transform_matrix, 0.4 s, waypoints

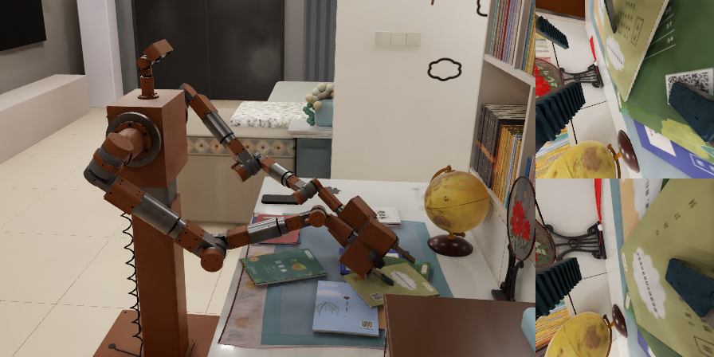R 799 -261 73, 84 -12 -54, -53 7 -84, 88. L 743 -129 69, 69 -49 -53, -43 31 -85, 88. Base. Head 0 52. Camera 581 -1724 877, -11 93 -34, 99 11 0
right matrix: -0.138 -0.531 0.836 0.799 -0.990 0.075 -0.116 -0.261 -0.001 -0.844 -0.536 0.073; gripper: 0.088
left matrix: -0.585 -0.431 0.687 0.743 -0.811 0.315 -0.493 -0.129 -0.004 -0.845 -0.534 0.069; gripper: 0.088
base: 0.000 0.000 0.000
head: 0.000 0.908

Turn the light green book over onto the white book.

right matrix: -0.138 -0.546 0.826 0.794 -0.990 0.075 -0.116 -0.260 0.001 -0.834 -0.551 0.082
left matrix: -0.577 -0.450 0.681 0.741 -0.817 0.310 -0.486 -0.126 0.008 -0.837 -0.547 0.077
base: 0.000 0.000 -0.001
